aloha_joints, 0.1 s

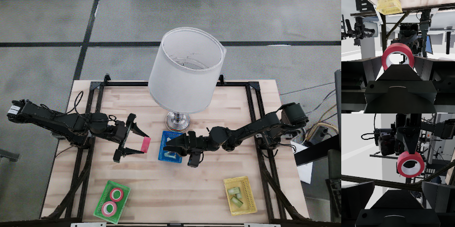R joints 13 97 49 55 7 -95, -92 29 300, -11 98 16, 5 16 -98, 79. L joints -12 55 38 2 3 1, -82 120 285, -25 -94 -22, 97 -25 0, 59. Camera -311 9 1052, 42 1 -91, 1 -100 -1
[-0.201, 0.951, 0.666, 0.043, 0.050, 0.019, 0.74, 0.234, 1.689, 0.863, 0.969, 0.115, -1.665, 0.99]

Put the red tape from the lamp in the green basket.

[-0.201, 0.951, 0.666, 0.043, 0.050, 0.019, 0.24, 0.238, 1.649, 0.859, 0.924, 0.118, -1.662, 1.00]
